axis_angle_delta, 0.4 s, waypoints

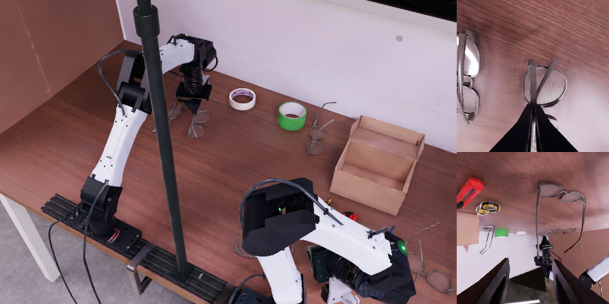R 146 -267 142, 49 64 -59, -76 65 7, 45. L 480 275 63, 2 0 -100, 34 -94 1, 4. Camera -430 -374 1021, 60 35 -72, 50 -87 0

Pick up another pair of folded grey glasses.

right position: 5.3 -0.9 1.4; rotation: -0.87 -0.26 0.41 29.0; gripper: 4.5
left position: 0.9 -10.5 7.9; rotation: -0.23 -0.83 0.51 24.5; gripper: 0.0
